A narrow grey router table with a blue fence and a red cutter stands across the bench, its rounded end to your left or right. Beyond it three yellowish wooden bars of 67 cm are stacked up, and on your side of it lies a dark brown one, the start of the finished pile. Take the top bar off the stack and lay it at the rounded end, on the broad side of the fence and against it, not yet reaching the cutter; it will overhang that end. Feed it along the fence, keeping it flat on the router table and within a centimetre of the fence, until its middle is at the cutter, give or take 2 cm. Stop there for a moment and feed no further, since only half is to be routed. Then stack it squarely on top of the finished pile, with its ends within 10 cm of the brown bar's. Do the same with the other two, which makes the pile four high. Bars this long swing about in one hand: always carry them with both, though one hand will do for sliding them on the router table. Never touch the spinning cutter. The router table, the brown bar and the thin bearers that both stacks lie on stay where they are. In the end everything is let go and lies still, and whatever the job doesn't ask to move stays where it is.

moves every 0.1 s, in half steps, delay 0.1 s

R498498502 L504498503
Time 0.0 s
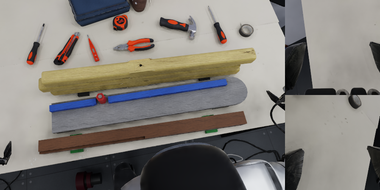C573 R615656314475555579559443558084e596623246 L387655261479558579591540495083e440623214

R495494503498498500500 L505494507498504500500
R484478511493494495500 L520478524496512499500
R472464517489490492500 L531464539494520499500
R452450525485484491500 L554452557490530498500
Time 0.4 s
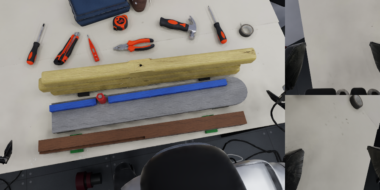C573 R613654315475560576555444562084e597621246 L390653264484561577591540487083e439621214

R441442531483480491500 L566442570491536496500
R433442530480480490500 L580444573489540496500
R432448525478480490500 L586446572487540493500
R428452523478480490500 L593452569487540493500
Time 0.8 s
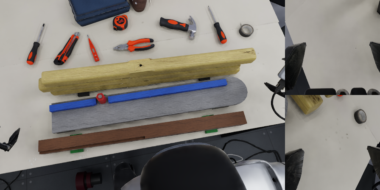C573 R604645319471569566543447573084e598614248 L401644275500566575586538466083e438616215

R427456520478480490500 L597454568487540495500
R426464516476480489500 L602462563485540495500
R424468514476482489500 L604466561485540495500
R425478508474482489482 L611478556483538493482
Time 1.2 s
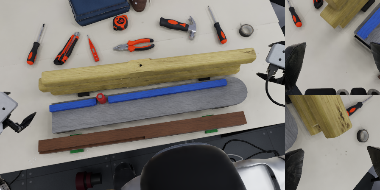C573 R589635324468579552526455585084e597606256 L420634289522572566573533440083e437610223

R426484504472482486482 L614484553481538494482
R426490502473482482490 L619490550478538496490
R425498500471484480500 L617496549478538498500
R423500499471484480500 L619506546476536499500
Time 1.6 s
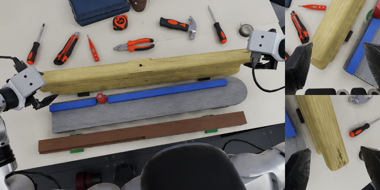C573 R573630326468588535510466594066e591603267 L442629300540575552555525421066e438608235

R420496501473484481500 L623502548477536502500
R419498498475484481500e451464554 L627502547479536502500e537486591
R419502496475484481500 L631502548482536500500e549478593
R418516492473484482500 L625510541482532500500
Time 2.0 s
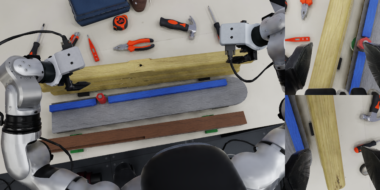C573 R559628326474594522497476597066e584600276 L463628308549580535537517409066e443608250

R420514493476484485500 L625508541484532499500
R438510494482490488500 L597504533490524500500
R452506497487494493500 L570498528494516501500
R470500498493496497500 L541494518498510502500
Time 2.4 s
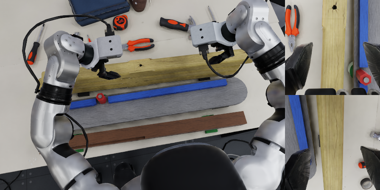C573 R546631325481598507485490598066e575595282 L484631314555581517519507402066e453606263

R481494502 L524492513502506500500e516474511
R487488504 L511490508e504476503
R489488504 L514488503
R489486504 L511488504
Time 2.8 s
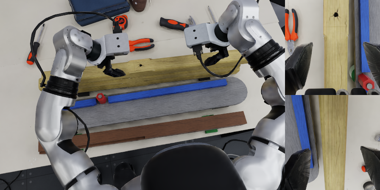C573 R544632324483598503485495599066e572594284 L486632315555583514516506401066e455604265

R489486504 L509484504
R489486504 L509482506
R493490505 L509482506
R495494503 L507488503
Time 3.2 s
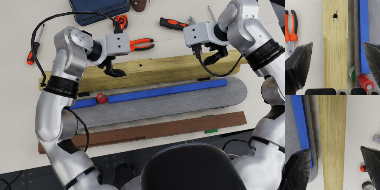C573 R543631324482598504484493599066e572593284 L487631315555582514516506401066e456604265

R498496502 L506494501
L506494501
L502496500
hold
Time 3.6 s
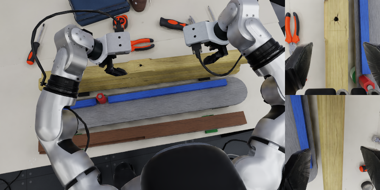C573 R543631325482598504485493599066e571593284 L488630316555582515515507401066e456603266

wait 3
R500504500 L500506500498500500500
R500510500496500499500 L500510500496500499500
R500526498492502498500 L498528500490502500500
R501544496486502497500 L498544500486502499500
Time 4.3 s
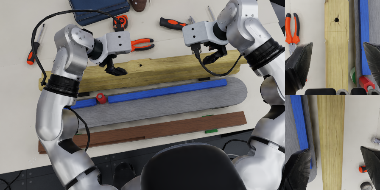C573 R542632325482598503484494598066e571594284 L488631316556581514515506401066e457604266

R505554495486504497500 L496554499486502499500
R505554497488504498500e493506505 L492554500489500502500
R506546499492502498500e496500501 L494544499495502503500e504506503
R505538497 L494538499e498502500
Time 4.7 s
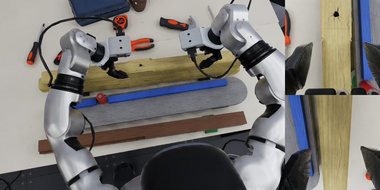C573 R542640324483598497485500599066e569596285 L488640316557582508515499401066e458606267

R504526499 L498524498
R504518499 L500514500
R505514497498502498460 L496508499498500502460
R507510497498502498460 L496506499498500502460
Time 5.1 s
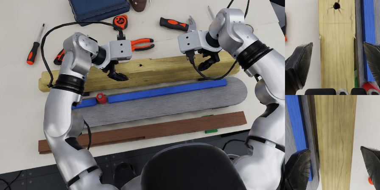C573 R542642324483598497484500599059e569596285 L488642316557582507514499401058e458607267

R505508497498502500460 L498504498498500502460
R506508499498502500460 L500504498498500502460
R504508499498502500460 L500504498498500502460
R504508499498502500460 L500504498498500500460
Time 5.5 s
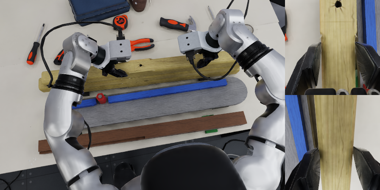C573 R542642324483598497485500599043e569596285 L487642316557582507514499401043e458607267

R504502499 L500498498
R504494499 L500492498
R504476499e496476497 L500474498
R504458499e493466495 L500454498
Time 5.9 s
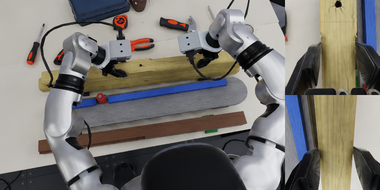C573 R542642324483598496485501599043e569595285 L488642316557582507514498401043e459606267

R504456503 L499452504
R502468502 L497462504
R502480502 L497476504e498478498
R503484505 L499482504e496480497
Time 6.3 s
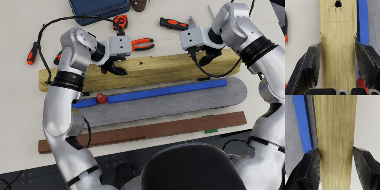C573 R542638323483598495485502599043e568592285 L488637315556583505514497401043e459604268

R501488504 L497486504
R501488504 L497488504
R501488506 L497486504
R501488506 L497486504
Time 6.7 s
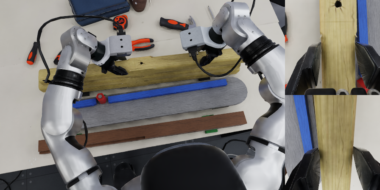C573 R543637323483598495485503599043e568592285 L488637315556583505514497401043e459602268

R501490504 L497488504
R502494502 L497492504
L498494502
hold
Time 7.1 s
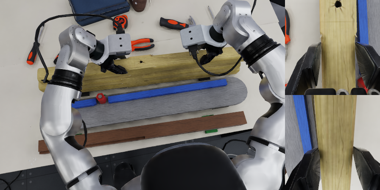C573 R542636324483598496485502599043e568591285 L488636316557582506514498401043e459601268

hold
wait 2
R506502499 L505500497
R513502496 L509500494
R540502481 L541500479
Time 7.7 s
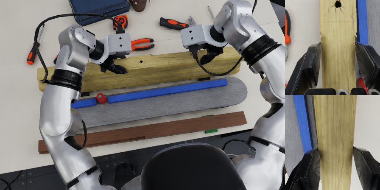C573 R543635324482598496485501599043e571591283 L488635315557582507514499401043e458601267

R568502466500498498490 L566502464
R598506446 L601506440498498502490
R619510435 L620508428
R633510432 L631508422495496503490
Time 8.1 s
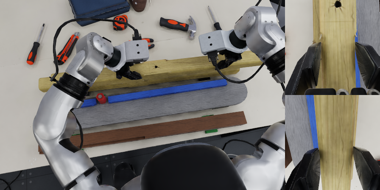C573 R556634318482598498485500599043e580590277 L502634309557581508514500401043e458601266

R635510435496496497490 L637506425
R628510452496494497490 L629506444497494504490
R627506468498494500490 L627506455
R604508488500494500490 L604506479
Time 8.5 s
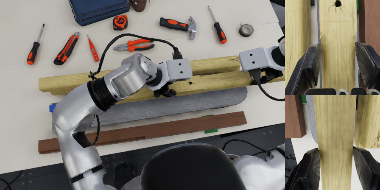C573 R580635307483598497484501599043e591590264 L526635298556583508516499401043e467602271

R589512495 L587506493
R559528499 L557522501
R538542501 L536538503498498498490
R518558500 L518554501
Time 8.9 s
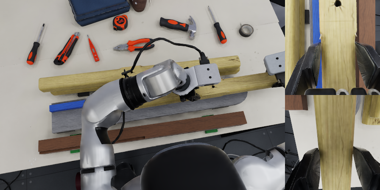C573 R595638307483598496482501598043e591591265 L540638297556582509517499401043e479605274

R508564500 L508562500
R504560501 L504558501
R501556504 L502556502
R500540508 L500542508
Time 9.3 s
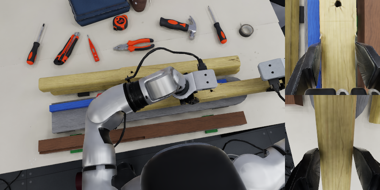C573 R595647307483598496482501598043e590594267 L541646297557582508517498402043e479610274

R502528513 L501530515
R502518511 L502518511
R503514505 L503516507
R501512504 L501516504
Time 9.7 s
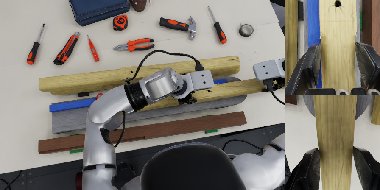C573 R595651308483598495482502598043e589597270 L541651298557582507517497402043e479612274

R501516506 L501518504
R499516506 L500518502
R499512506 L500514502
R499512506 L500512502
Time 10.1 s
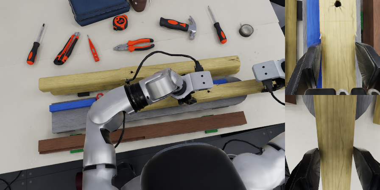C573 R596652308483598494482503598043e589598270 L541652298557582507517496401043e480613274

R499510506 L500512502
R499510506 L500512502
R499512506 L500510502
R499512506 L500508502
